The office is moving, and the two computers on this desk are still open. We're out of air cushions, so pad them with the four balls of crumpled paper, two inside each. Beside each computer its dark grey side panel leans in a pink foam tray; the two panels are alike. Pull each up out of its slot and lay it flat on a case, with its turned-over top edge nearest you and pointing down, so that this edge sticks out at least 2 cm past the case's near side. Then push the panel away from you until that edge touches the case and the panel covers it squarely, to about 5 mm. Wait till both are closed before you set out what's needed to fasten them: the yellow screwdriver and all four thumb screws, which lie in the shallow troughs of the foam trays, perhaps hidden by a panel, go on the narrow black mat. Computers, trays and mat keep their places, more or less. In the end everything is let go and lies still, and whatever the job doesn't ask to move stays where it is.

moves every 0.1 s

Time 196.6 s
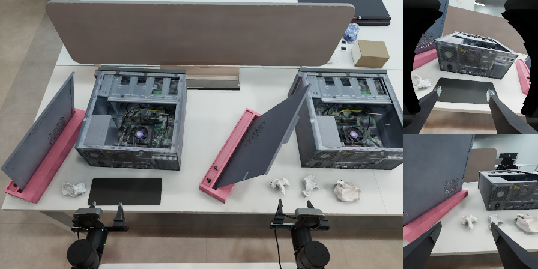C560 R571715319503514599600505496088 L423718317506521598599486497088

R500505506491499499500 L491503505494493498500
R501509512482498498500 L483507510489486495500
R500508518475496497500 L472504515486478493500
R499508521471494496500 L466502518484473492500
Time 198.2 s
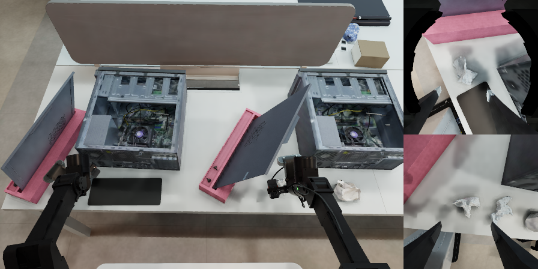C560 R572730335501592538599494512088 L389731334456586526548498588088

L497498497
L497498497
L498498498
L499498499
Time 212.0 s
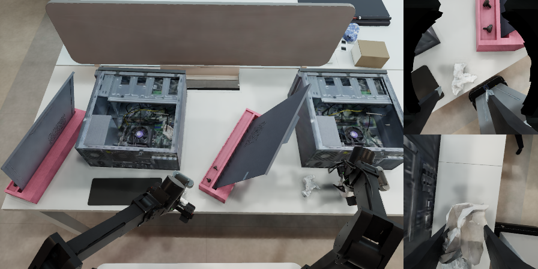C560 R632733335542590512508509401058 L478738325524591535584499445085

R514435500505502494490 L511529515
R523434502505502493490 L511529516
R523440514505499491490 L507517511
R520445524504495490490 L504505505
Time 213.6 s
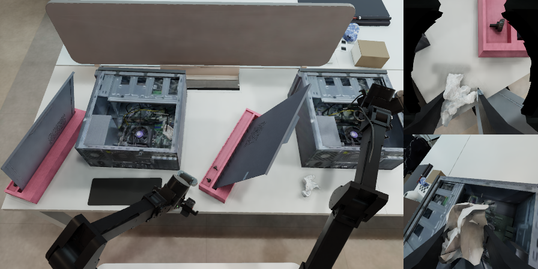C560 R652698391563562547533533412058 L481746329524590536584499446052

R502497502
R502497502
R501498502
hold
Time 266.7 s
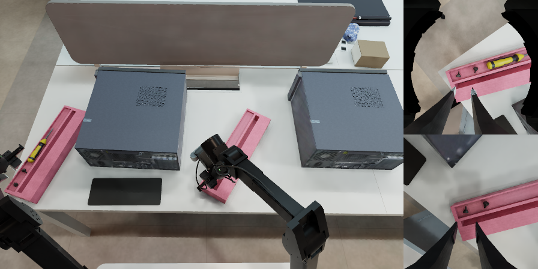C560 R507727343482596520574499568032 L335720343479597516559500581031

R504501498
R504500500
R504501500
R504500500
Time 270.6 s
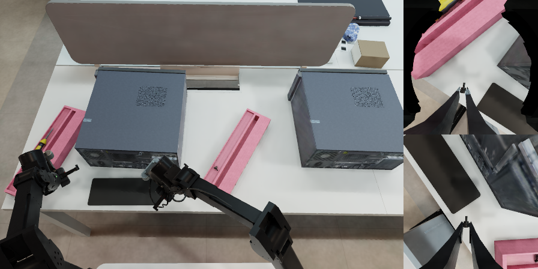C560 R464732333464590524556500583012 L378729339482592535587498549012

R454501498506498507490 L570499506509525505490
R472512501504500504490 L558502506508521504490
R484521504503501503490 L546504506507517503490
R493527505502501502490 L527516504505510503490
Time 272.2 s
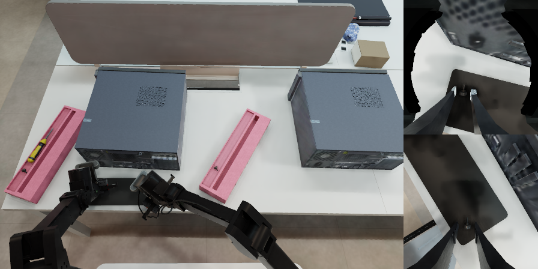C560 R453749331459587526553500585029 L402747341489587549598500522030

R500497502
R500498502
hold
R499498499
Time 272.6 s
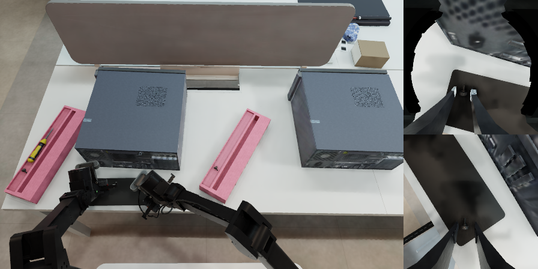C560 R453749332459587528554498584029 L402747341489587549598500522030

R499498499
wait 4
R500481500 L500481500
R501463500 L499463499500499500500
R509453501500501499500 L490455501499496499500
R518456501499502498500 L482461500496493498500
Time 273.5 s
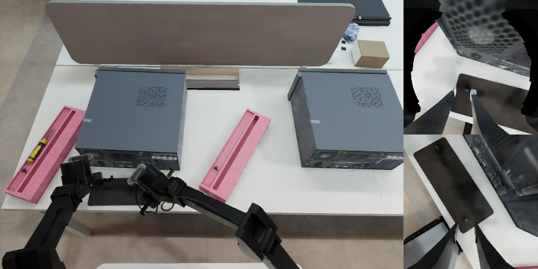C560 R454735333458586528555499584029 L399733343488586550597500524030

R536472502498504495500 L466475500494487496500
R548483503498505493500 L455485502493482495500
R561493508497506492500 L442495505492477494500
R569498512496506491500 L435498507492474494500
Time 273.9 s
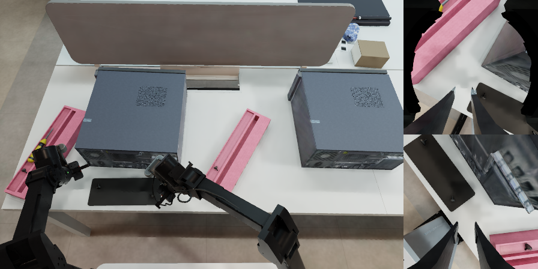C560 R473727336467590528561498579029 L380727345482590540589497546030

R571500519495505492500 L430499507492473494500
R568501523494503493500 L430499507492472494500
R565502525493502493500 L432498507492472493500
R564503526492501493500 L433498506492472493500
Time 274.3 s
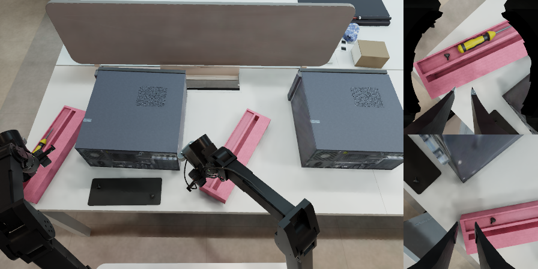C560 R499726347476594524567498574029 L351725351476594525567497574030

R555502522492500494500 L443499503493475494500
R547505518493499495500 L452501500493479494500
R525507507495498496500 L476501497495487496500
R507506499497497498500 L496503494496494497500
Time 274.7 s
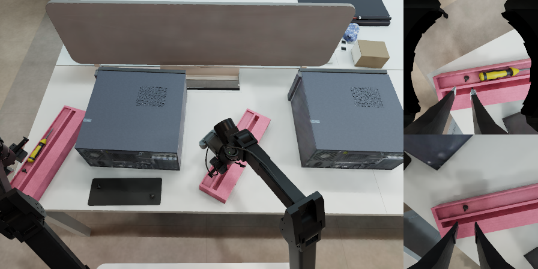C560 R515725354481596519569499573029 L334725351476596514548499588030

R498504496498497499500 L503501496498498498500
R499504497 L502500499
R500504498 L501501498
R500505498 L501501498
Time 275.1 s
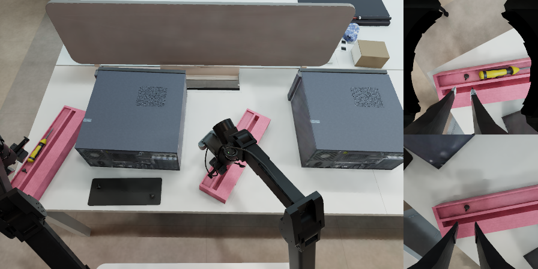C560 R515726354482597518568499574029 L335725351477596513548499588030

R500504499
R500502499
hold
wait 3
R497511502 L497511502
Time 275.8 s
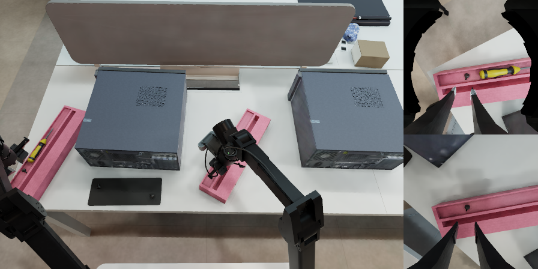C560 R514727354482597517567499574029 L335725351477597513548499588030

R494522505 L495522504
R493529506 L493529505
R494529507 L492528505
R495521507 L493521505
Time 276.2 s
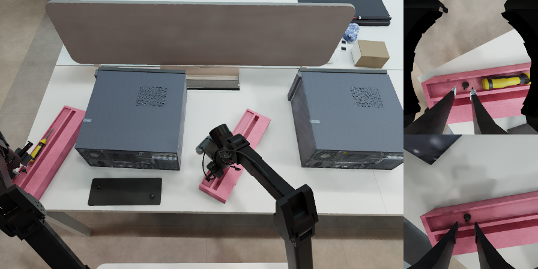C560 R513737355482597516566500575029 L333735352478597512547500588030

R495516506 L494516504
R497508504501501501471 L497508503500501501470
R499503502501501501471 L499503502500501501470
R500500501501501500485 L500501501500501501484
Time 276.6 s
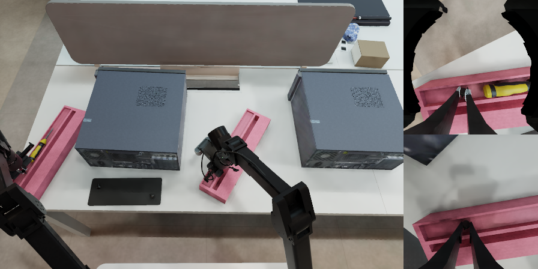C560 R512740356482597517566500575013 L332738353478597512547499588013

R500500501500501500488 L500500501500501501488
R500500501500501500488 L500500501500501501488
R500500501500501500488 L500500501500501501488
hold
hold
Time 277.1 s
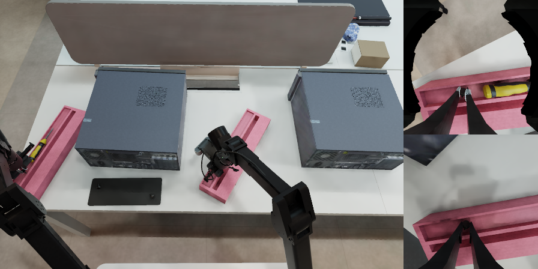C560 R512740356482597517567500575013 L332738353477596513547500588013

hold
hold
R501486498 L503485498
R502471496 L506470497
R495467489501498501490 L517465493500502500490
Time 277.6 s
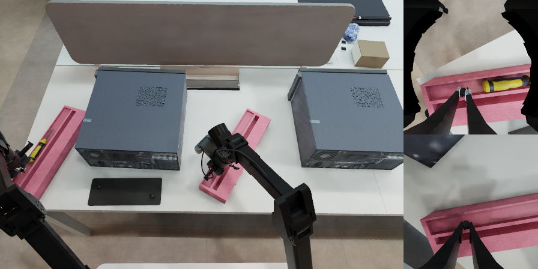C560 R511734355481597517567500574013 L333733352477597512548500588013

R489470483502496503490 L526467490500504500490
R474483472503492504490 L543484485500508499490
R465493464503490506490 L554496481499511499490
R451498461504488508490 L562500482501513500490
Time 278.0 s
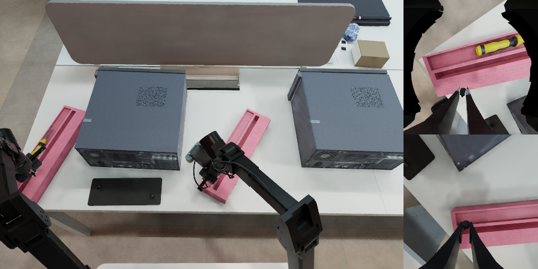C560 R502729344475595517558500581013 L351729345480597513557501582013

R444497463505488509490 L564499484502514501490
R437497471506490509490 L565499483502514501490
R433497478505491509490 L564500482502514501490
R432499490504493508490 L564501481502513500490
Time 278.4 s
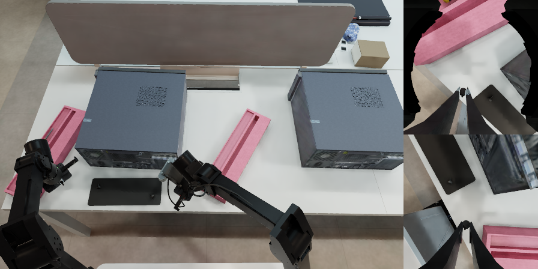C560 R477729332463591518546501589013 L378729338483597518573500569013

R432500496503494506490 L563501481501512500490
R433499500503494505490 L552504484501510500490
R436499499503495504490 L541507487501507500490
R452505499502496502490 L524518493500503501490
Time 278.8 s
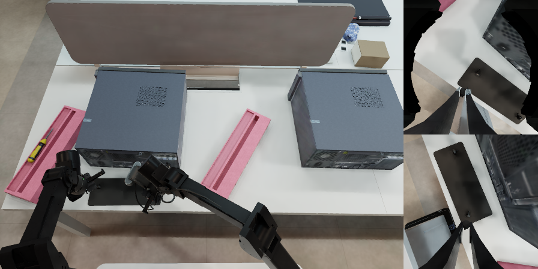C560 R451730331455588518538500593013 L398732332486597521582499557013

R465510499501497501490 L512527497500501501490
R480520501 L502532500
R490528504 L499533502
R495530505 L498524503
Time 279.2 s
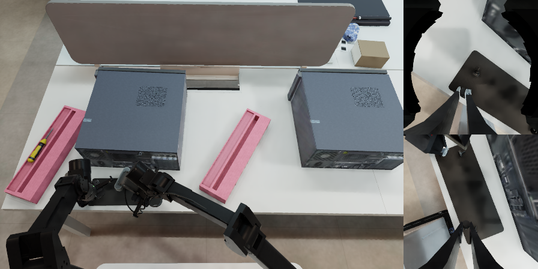C560 R443739330455588517536500593013 L401744331486597520583500556013

R497530505 L498516503
R497521505 L498507503
R497513504502500502490 L498502501
R498505503502500502516 L499500500500499500516
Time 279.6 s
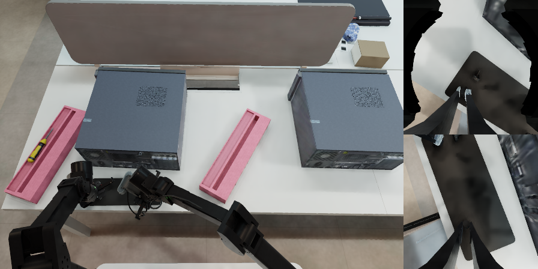C560 R443748331455588517536500593014 L401747331486597521583499556014

R499500503502500502516 L499500500500499500516
R499497503501500502512 L499500500500499500512
R499495503
R499494502
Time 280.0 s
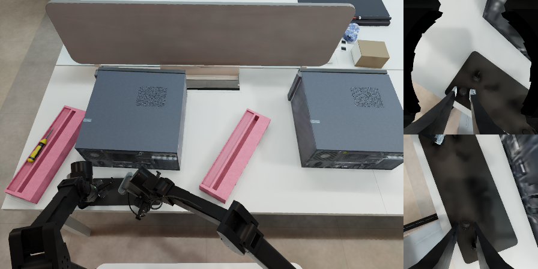C560 R443749331455588517536500593027 L401747331486597522583499556028

R498494501
R498495501
R499496501
R499497501
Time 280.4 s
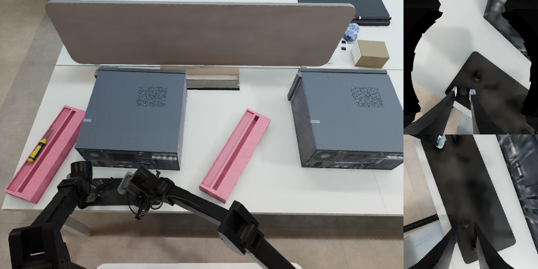C560 R443748331454587518536500593027 L401747331486597522582499557028

hold
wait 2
R501481500 L499483500
R502464499 L499466500
R511453497501500501500 L494458503502503501500
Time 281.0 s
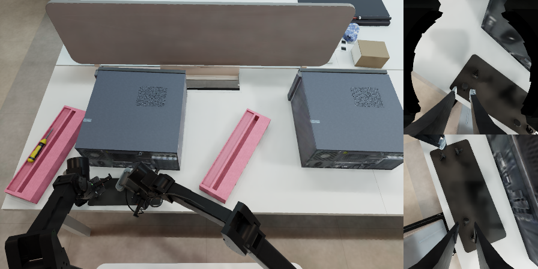C560 R443739331453586518536500593028 L400739332485596523582499557028

R521453495 L489460504502505501500
R538466492501501502500 L478470509503511501500
R550478490501502503500 L470479516505515500500
R557482491503502506500 L458488524507521501500
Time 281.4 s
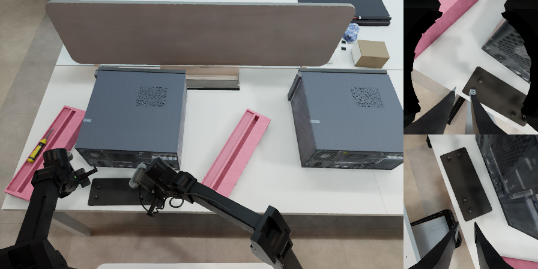C560 R459725328450584520538501592028 L389728337487595529588497548028

R559480491505501508500 L451493530509526502500
R561480490505501508500 L446494534512528503505
R560481489504501508500 L447493536513530503505
R552485490504501507500 L448492537513530503505
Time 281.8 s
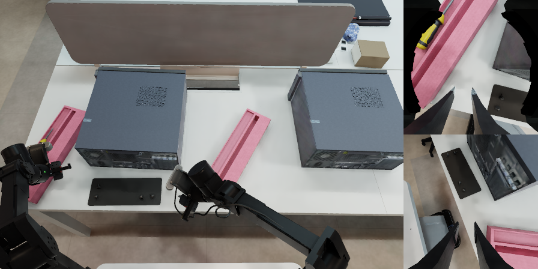C560 R484716324443578526542500591028 L366727348496590543598495519032

R544488492503500506500 L448492536513530503500
R523495495502499503500 L450492534513529502500
R506501498 L451493532512529501500
R499505499 L461493528511526501500
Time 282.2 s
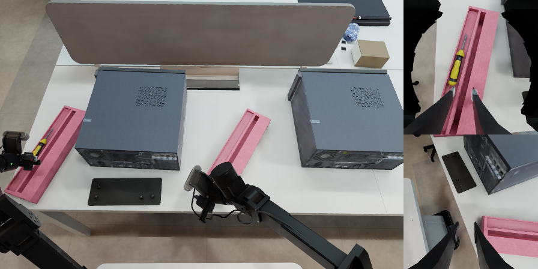C560 R493713323439574528542500591028 L342725361509583555599498486034

R499505499 L470494522509523500500
R499505499 L489495513506515499500
R499505499 L505498504503508498500
R499504500 L508496502502504499500
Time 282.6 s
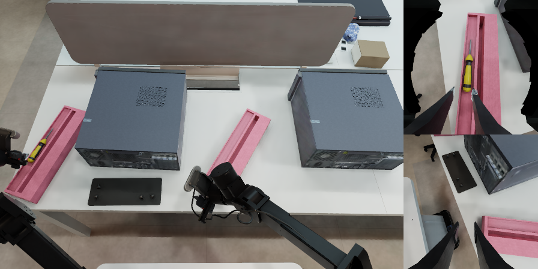C560 R493714323439575528542500591028 L336725364517581557596499473034

R499502500 L505494504503503499500
L504494504503502499500
L505495504503502499500
L503497503
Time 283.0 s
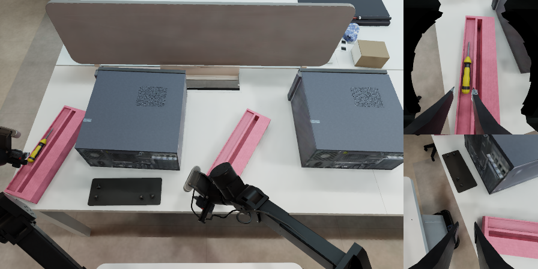C560 R493714323440575528541500591028 L337725365518580557596499471034

L502497502
L501497501
L500497501
L500498500
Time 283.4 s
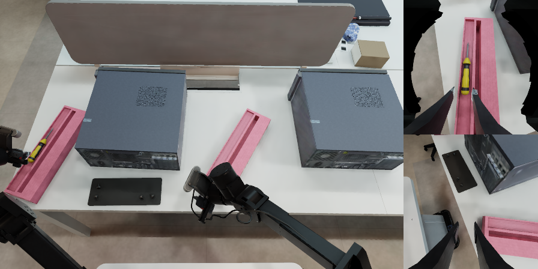C560 R493714323440575528541500591028 L337724366519579558596499470034

hold
hold
hold
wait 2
L501508505
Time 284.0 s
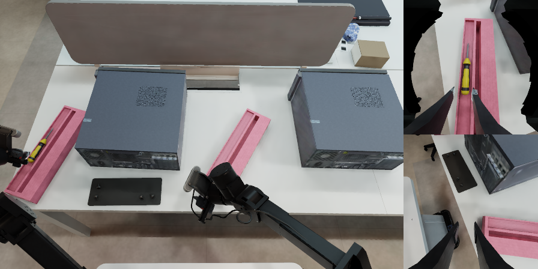C560 R493714323440575528541500591028 L337724366518579558596500470034

L502517510
L503522513
L504526514
L503525513
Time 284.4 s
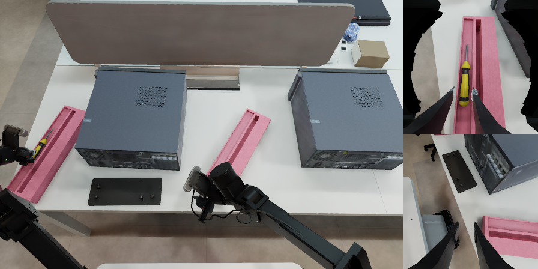C560 R493714323440575528541500591028 L339730371519578559595500469034

L502523513
L501520510
L500517507
L498511503498499500466
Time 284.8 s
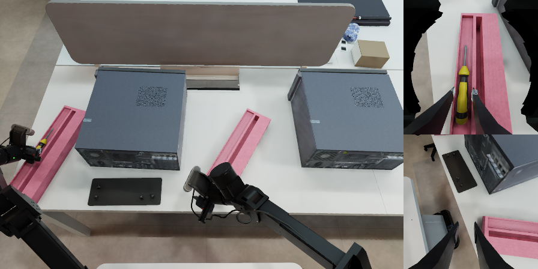C560 R493714323440575528541500591028 L340735375519578559595500469027

L498508500498499500466
L498506499498499500480
L498506499498499500481
L498506499498499500481
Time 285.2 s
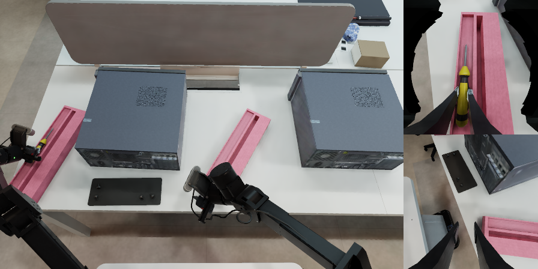C560 R493714323440575528541500591028 L340736375519578559595500469020

L498505499
L498505499
L498505499
L498505499
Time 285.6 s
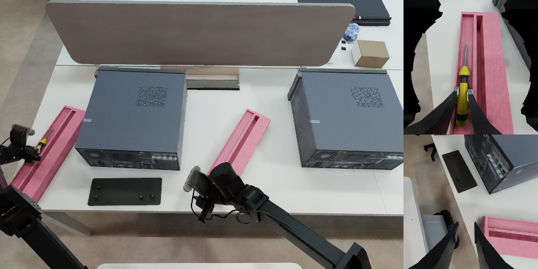C560 R493714323440575528541500591028 L340736375520578559595500469020

L498504499
L498504499
L499504499
L499504499
L499504499
L499503499
L498503499
L498504499
L499503499
L499503499
L499503499
L497488493
L496473488
L502462474499502501490
L511452467502505499490
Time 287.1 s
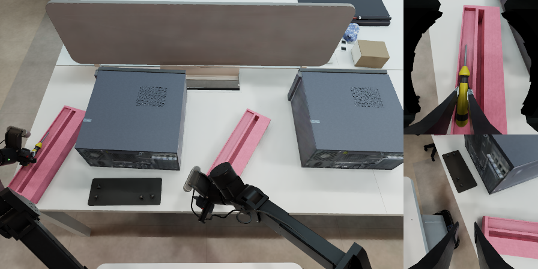C560 R493714323440575528541500591028 L339731368517582554596499471020

L524454458504510500490
L534464452505513500490
L540471447505515499490
L541472447506516499490
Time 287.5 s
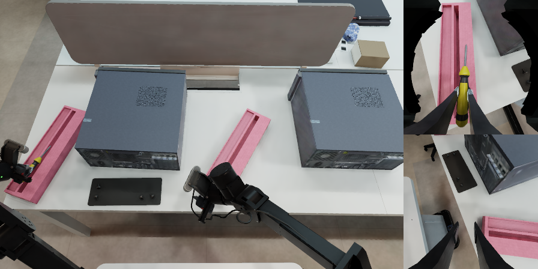C560 R493714323440575528541500591028 L349722347523583550591499460020

L548478451507518498490
L555486457508519496490
L564498471509520493490
L569505483511520491490
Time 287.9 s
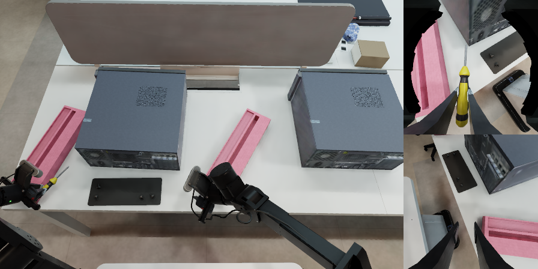C560 R493714323440575528541500591028 L369723330537581545581496441020

L573507495511521491490
L574504503510522493490
L575497510509523496490
L575491513507524498490
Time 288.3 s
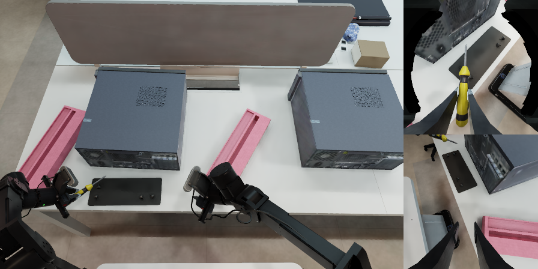C560 R493714323440575528541500591028 L397729330552578535560496420020

L571487515505523499490
L566487514503521500490
L550497510502515500490
L537505508502510499490
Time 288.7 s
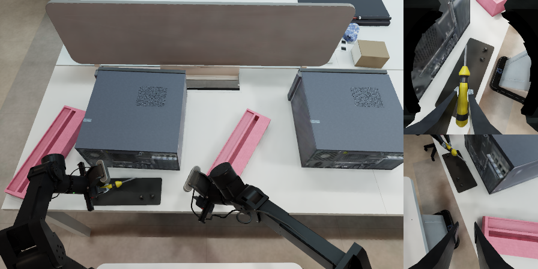C560 R493714323440575528541500591028 L418730334556580521537499407020

L521516504501505498490
L513524502501503497490
L507525502502501496490
L506523503503501496490
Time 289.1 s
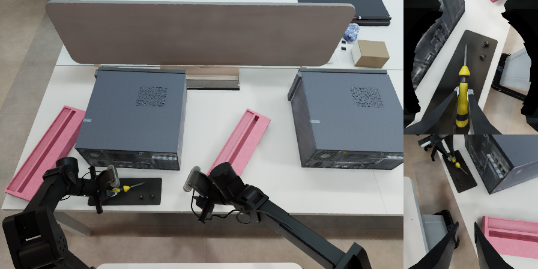C560 R493714323440575528541500591028 L421742334555582518534498406020

L506514504503501495490
L506507503503501495490
L505501504503501497523
L505499504503501498523
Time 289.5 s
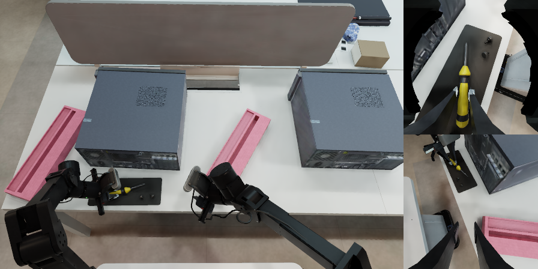C560 R493714323440575528541500591028 L421746335556581519535498406032

L505498503503501498517
L506493501502501496500
L506492500501501496500
L506492500502501495500
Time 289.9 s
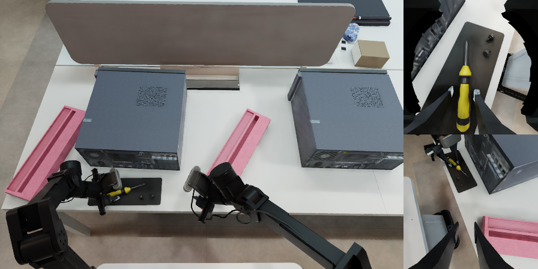C560 R493714323440575528541500591028 L421747335556581519534498406041

L506492501502501496500
L504494501501500497500
L502497500
L502498500
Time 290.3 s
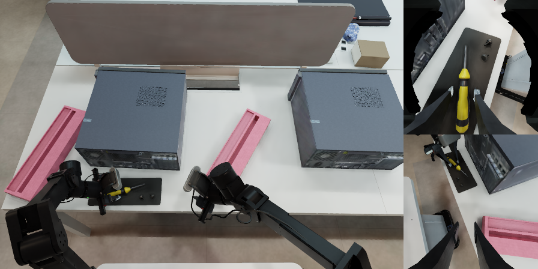C560 R493714323440575528541500591028 L422745335558579520534498406041

hold
hold
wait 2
L496485499
L492470497
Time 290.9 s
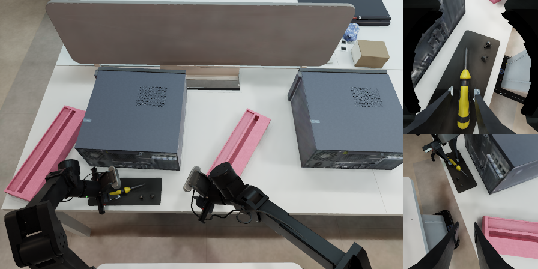C560 R493714323440575528541500591028 L422741335558579520535499406041

L486456492500495500500
L484451485499491500500
L480447478498483500500
L478446474498477501500
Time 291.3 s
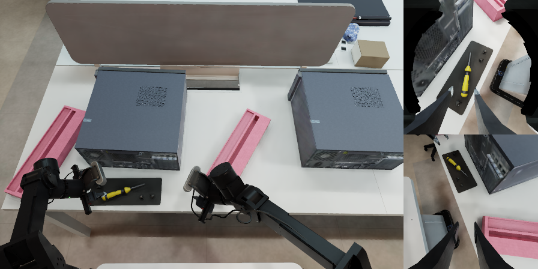C560 R493714323440575528541500591028 L415721330553579530549501413041

L479453476497476501500
L480462480497479501500
L487482487496487501500
L494496494497495501500
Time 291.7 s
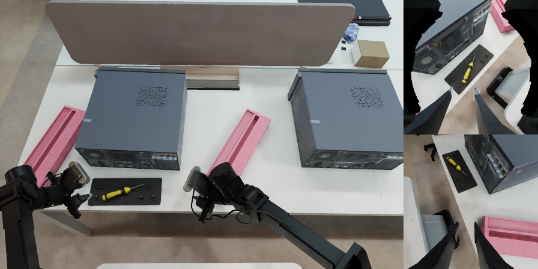C560 R493714323440575528541500591028 L409708324546579541566500425041

L497504498498498501500
L497503500
L497503500
L497503500
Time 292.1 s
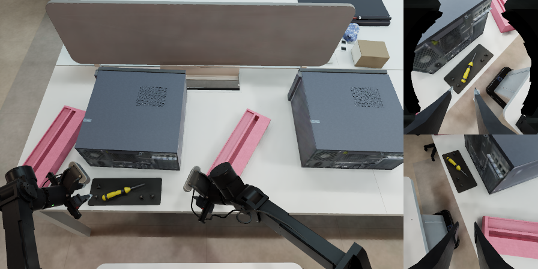C560 R493714323440575528541500591028 L409708324545580540567500426041

L498502500
L499502500
hold
hold
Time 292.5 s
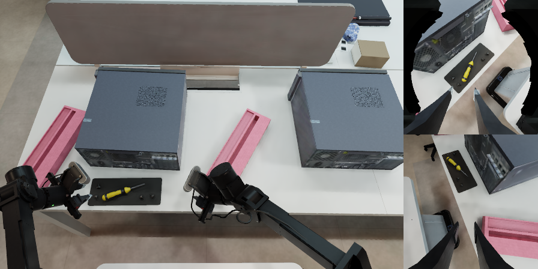C560 R493714323440575528541500591028 L409708324544580540567500426041

hold
hold
hold
hold
